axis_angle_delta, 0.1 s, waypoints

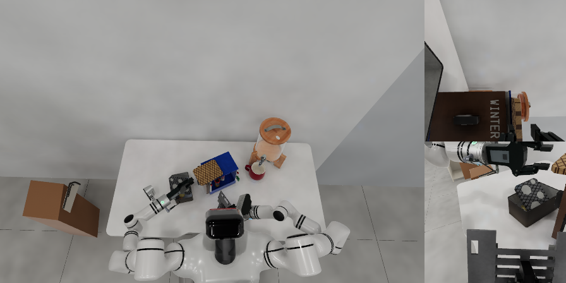R 231 -24 109, 17 68 -71, 91 -38 -15, 14. L 367 137 206, 61 -79 -2, 1 -2 100, 29. Camera -93 44 1396, 50 -1 -87, -3 -100 0

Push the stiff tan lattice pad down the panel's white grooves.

right position: 0.0 0.0 0.1; rotation: -0.67 0.64 -0.38 0.5; gripper: 0.0
left position: 0.2 -1.1 0.1; rotation: -0.98 -0.12 -0.18 0.9; gripper: 3.0
